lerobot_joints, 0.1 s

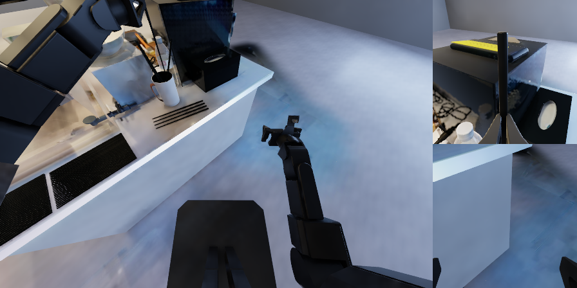R joints 5 5 -2 -106 -6 0 32, 552 -237 15, 94 0 -35, -1 -100 -1, 99. L joints 65 -45 -51 83 68 7 -21, 770 254 347, 93 -37 -6, -37 -93 1, 4. Torso joints 100. Base. Camera 217 27 451, 50 0 -87, 0 -100 0
{"right_j1.pos": 4.8, "right_j2.pos": 5.1, "right_j3.pos": -2.3, "right_j4.pos": -106.1, "right_j5.pos": -6.1, "right_j6.pos": 0.2, "right_j7.pos": 31.9, "right_grip.pos": 99, "left_j1.pos": 64.7, "left_j2.pos": -45.2, "left_j3.pos": -50.9, "left_j4.pos": 83.1, "left_j5.pos": 67.6, "left_j6.pos": 6.7, "left_j7.pos": -20.6, "left_grip.pos": 4, "t1.pos": 100.0, "forward.pos": 0.0, "left.pos": 0.0, "turn_left.pos": 0.0}

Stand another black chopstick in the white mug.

{"right_j1.pos": 4.8, "right_j2.pos": 5.1, "right_j3.pos": -2.3, "right_j4.pos": -106.1, "right_j5.pos": -6.1, "right_j6.pos": 0.2, "right_j7.pos": 31.9, "right_grip.pos": 99, "left_j1.pos": 61.9, "left_j2.pos": -45.2, "left_j3.pos": -51.0, "left_j4.pos": 83.1, "left_j5.pos": 66.9, "left_j6.pos": 6.4, "left_j7.pos": -18.0, "left_grip.pos": 0, "t1.pos": 100.0, "forward.pos": 0.0, "left.pos": 0.0, "turn_left.pos": 0.0}
